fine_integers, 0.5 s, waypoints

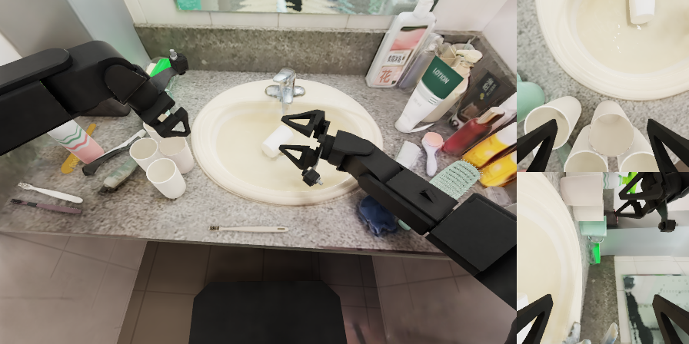R 564 -37 100, 39 92 -3, 3 2 100, 99. L 576 215 143, 23 -25 -94, -73 -68 0, 90. Base. Camera 217 27 528, 50 0 -87, -1 -100 -1
56421,-3684,10001,4437,20309,19872,9867,57557,21509,14270,27202,-11897,4742,8979,0,0,0

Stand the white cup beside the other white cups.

56421,-3685,9982,4424,20325,19870,9999,57586,21359,14373,27182,-11881,4768,9009,0,0,1
